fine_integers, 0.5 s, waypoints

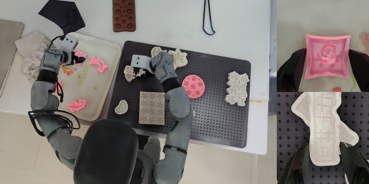R 361 -4 33, -3 42 -91, 100 2 -2, 38. L 377 302 21, 47 -15 -87, -30 -96 1, 58. Camera 107 -36 774, 21 4 -98, 21 -98 0
36096,-410,3274,-19512,-19877,-4158,3819,37686,30208,2058,29273,-4410,7688,5829

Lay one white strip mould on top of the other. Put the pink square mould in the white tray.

36111,-310,3373,-19516,-19879,-4156,5564,37622,30231,1999,29298,-4429,7624,8180
